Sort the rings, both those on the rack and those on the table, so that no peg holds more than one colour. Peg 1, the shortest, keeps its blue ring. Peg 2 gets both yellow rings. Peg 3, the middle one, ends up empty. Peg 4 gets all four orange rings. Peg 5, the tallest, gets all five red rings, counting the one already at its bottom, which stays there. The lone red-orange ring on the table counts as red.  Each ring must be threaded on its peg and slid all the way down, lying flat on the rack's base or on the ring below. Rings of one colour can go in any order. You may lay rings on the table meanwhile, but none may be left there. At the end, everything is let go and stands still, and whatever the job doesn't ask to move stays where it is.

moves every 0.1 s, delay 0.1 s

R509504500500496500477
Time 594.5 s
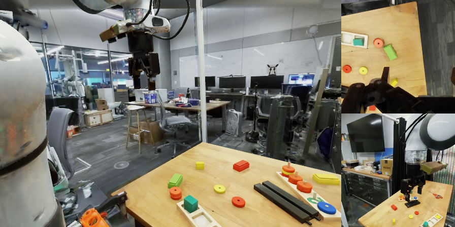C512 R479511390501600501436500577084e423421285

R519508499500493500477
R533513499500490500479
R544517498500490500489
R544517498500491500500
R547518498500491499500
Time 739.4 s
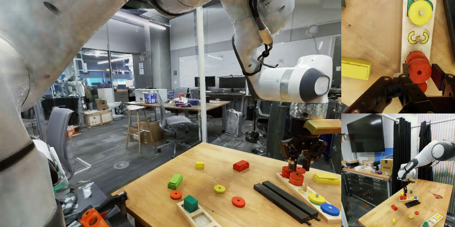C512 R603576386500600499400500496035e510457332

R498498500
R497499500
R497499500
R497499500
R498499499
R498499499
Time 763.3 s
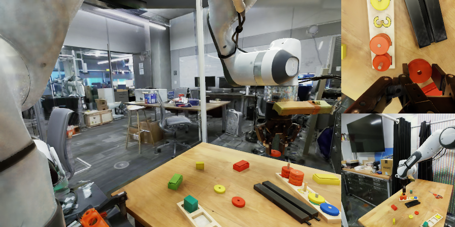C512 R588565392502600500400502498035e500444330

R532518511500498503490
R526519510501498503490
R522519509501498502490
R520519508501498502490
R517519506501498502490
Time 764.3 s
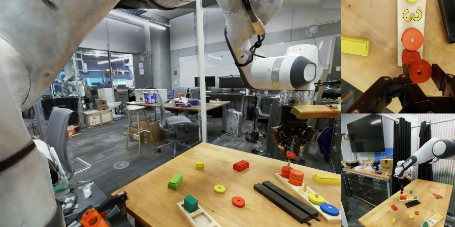C512 R600569395502600500400502498035e508455334

R504519503500498502490
R503517503500498502490
R502515503500498502490
R502514503500497502490
R501513503500497502490
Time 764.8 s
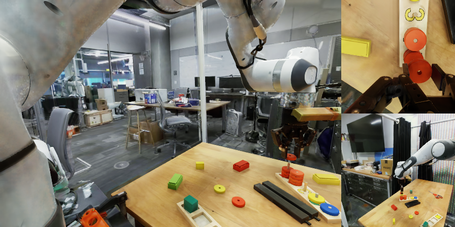C512 R601570395501600499400501498035e509457334

R501512503
R501509503
R501505503
R500501503
R499498502
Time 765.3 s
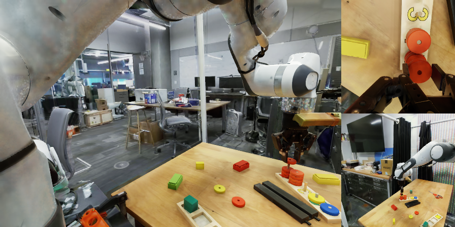C512 R602574395500600499400500496035e511460335

R498497501
R498497500
R498498500
R497498500
R497498500
R498499499
R498499499
R498499499
R498499499
R498499499
R498499499
R498499499
R498499499
R498499499
R498500499
R498500499
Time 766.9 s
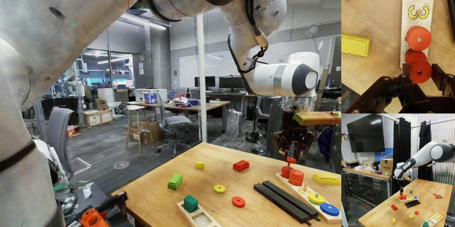C512 R601573396500600499400500496035e511460335

R499502499
R500504499
R501504499
R501503500
R502503501
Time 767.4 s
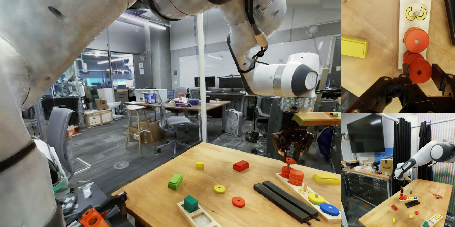C512 R601574395499600499400499496035e511459335

R502502501
R503502502
R503501502
R503501502
R503501502
R503501502
R503501501
R502502501
R502502501
R501502501
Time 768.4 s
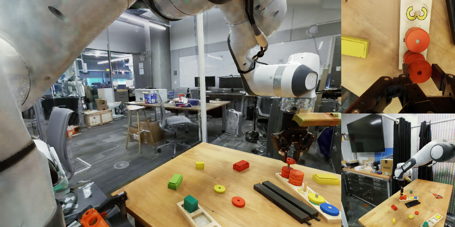C512 R601574395500600499400500496035e511459335

R501502500
R501502500
R501502500
R501502500
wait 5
R501502501
R501504501
R501504501
R501503501
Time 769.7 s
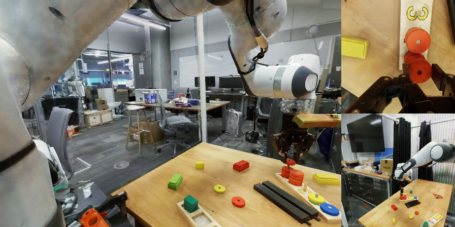C512 R601575395500600500400500496035e511460335

hold
hold
R502504501
R502507502
R503508502
R503509502
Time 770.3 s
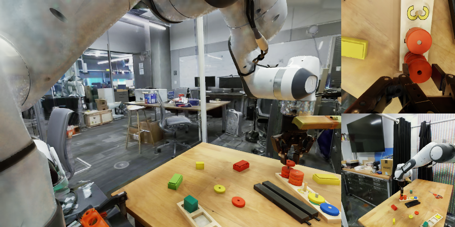C512 R601577395500600500400500496035e511461335

R503510502
R503507502
R503506502
R503505502
R502502501500500499526
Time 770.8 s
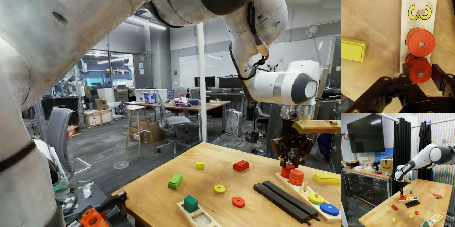C512 R601580396499600500400499496035e512463335

R501500501500500499526
R501499500500500500526
R500500500500500500520
R500500500500500500512
hold
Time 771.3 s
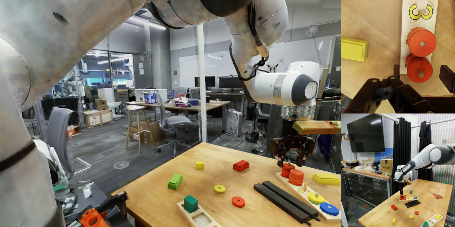C512 R602580396500600500400500496062e512463335

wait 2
R498490499
R496480498499500501500
R490474495
R483469491
R468472484
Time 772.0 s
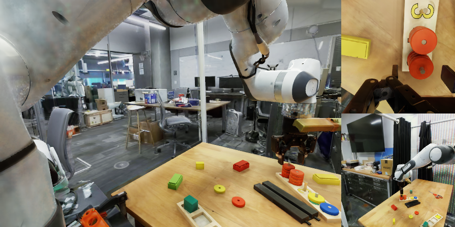C512 R603576396501600501400501496062e511461335

R454477477
R454483477
R450487474500501501500
R447490472
R445493471
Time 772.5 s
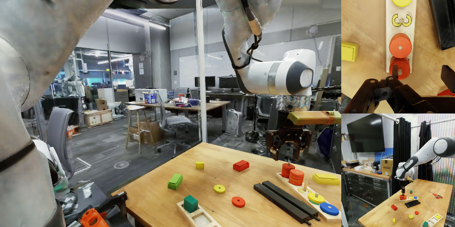C512 R592572391500600500400500496062e506450331

R442493470
R441492470
R442491470
R442490470
R442489470
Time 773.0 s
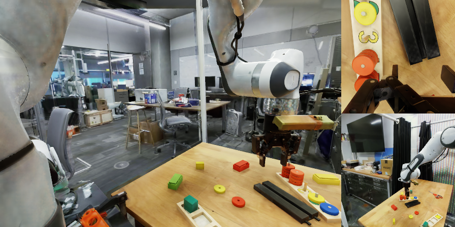C512 R577572382499600500400499496062e498440327

R444490470
R443492470
R444494470
R447495472
R452499475
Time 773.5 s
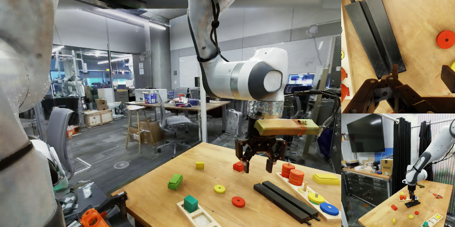C512 R560573373499600500400499496062e489432323

R459502478
R466503481
R475502486
R482503489
R487503492
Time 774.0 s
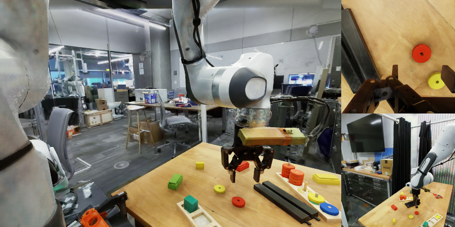C512 R551576368499600500400499496062e485428321

R489504493
R491504494
R492504495
R494505495
R495507496
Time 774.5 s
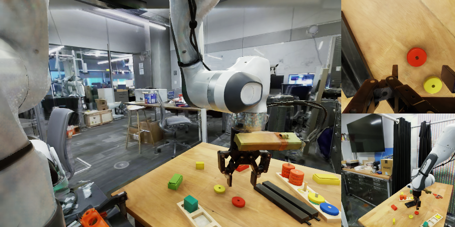C512 R549578367499600501400499496062e486429321

R496509496
R497507496
R498504496
R498502495
R499500496
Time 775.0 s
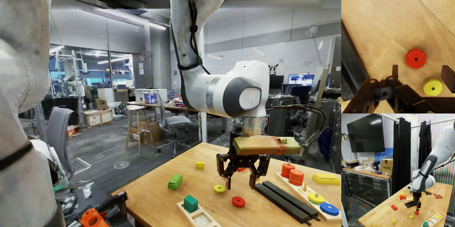C512 R548580367499600501400499496062e487429321

R499500496
R498500496
R498500496
R498500496
R498499497
R499498498
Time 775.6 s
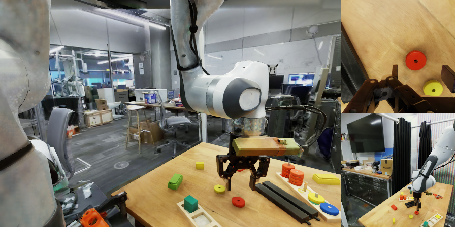C512 R548581366499600500400499497062e487429321

R500498499
R500497499
R500497499
R500497499
R500498499
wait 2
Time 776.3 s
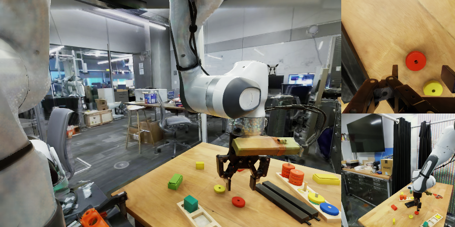C512 R548580366500600500400500497062e486429321

hold
R499508500
R499515501
R499517501
R500521503
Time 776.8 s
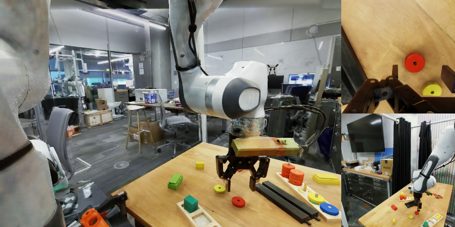C512 R547581365500600500400500497062e487429321

R501522504
R502521505
R502519506
R503517506
R503517507
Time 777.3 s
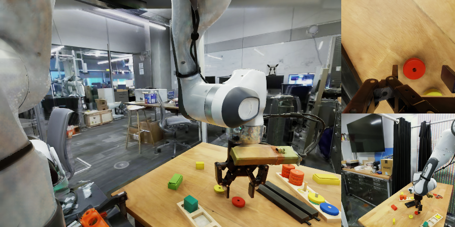C512 R546586365500600500400500497062e489431322

R504515507
R504515507
R505515507
R505513507
R506511507
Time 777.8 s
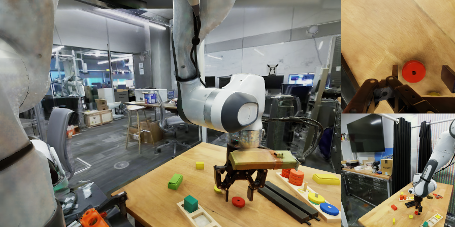C512 R546588365500600500400500497062e491433323

R506510507
R506509507
R506509507
R506509507
R505508506
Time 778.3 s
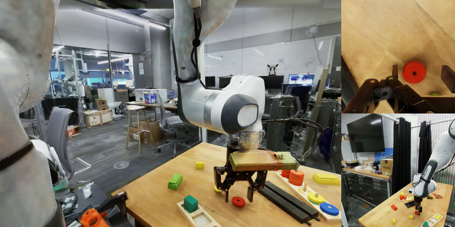C512 R546589365500600500400500497062e492433323

R504506505
R503504502
hold
hold
R499498499
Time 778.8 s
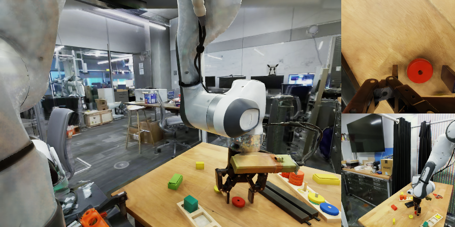C512 R548592366499600500400499497062e494435325

R499497499
R498497499
R498497499
R498497499
R498497499
R498497499
R498497499
R498498499
R498498499
R497499499
R497499499
R498500500
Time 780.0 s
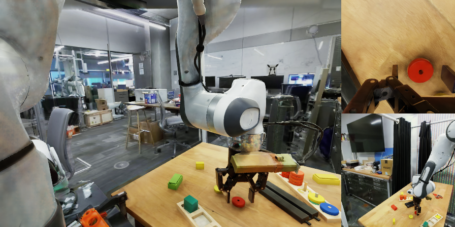C512 R548591366500600500400500497062e493435325

hold
hold
R500500501500500500460
R499500501500500500460
R499500500500500500460
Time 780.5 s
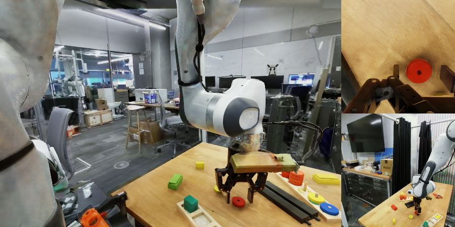C512 R547591366500600500400500497050e493435325

R499500500500500500460
R500500500500501500460
R500500500500501500464
R500500500500500500464
R500500500500500500464
